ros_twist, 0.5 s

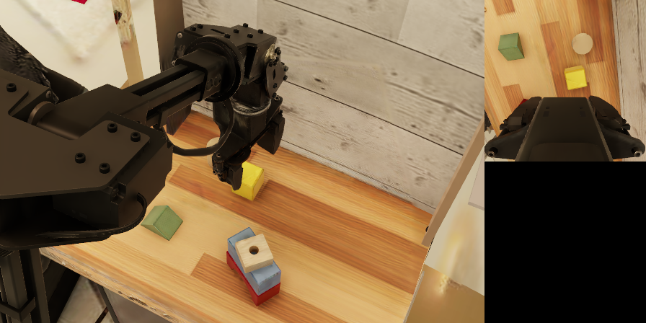R 329 -2 89, -1 0 -100, 97 -24 -1, 50. Camera -12 -155 636, 51 24 -83, 43 -90 0

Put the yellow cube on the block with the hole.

twist: {linear: {x: 0.026, y: 0.012, z: -0.045}, angular: {x: -0.02, y: 0.01, z: 0.30}}
gripper: {position: 0.051}
